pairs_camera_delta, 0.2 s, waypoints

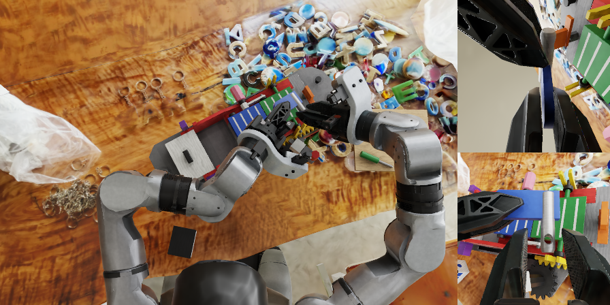R 137 -72 709, -70 -28 65, 69 -47 54, 26. L 100 -75 704, 52 -67 54, -40 37 84, 7. Camera 846, 0 -23 -97

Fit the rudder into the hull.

R: position x=+6 y=+4 z=-11 rotation rx=+0.5 ry=+0.7 rz=-0.5 grip=+1 | L: position x=+0 y=+0 z=+0 grip=-7
